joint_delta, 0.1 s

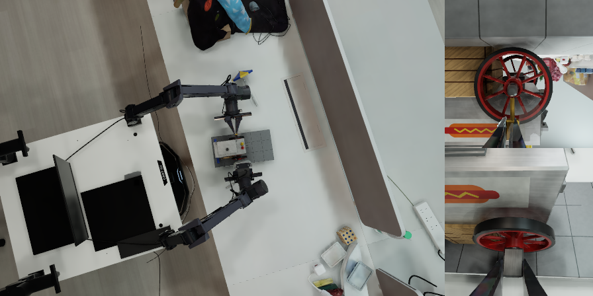R joints 14 119 85 -29 -47 -56, 427 -69 81, 12 79 -60, 99 -16 -2, 18. L joints -7 139 118 -69 72 -85, 451 76 112, -15 -94 -32, 99 -16 0, 11. Camera 334 -94 1469, 3 9 -100, 95 -30 0

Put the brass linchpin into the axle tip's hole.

R503502501506500499482 L500503493509499502489
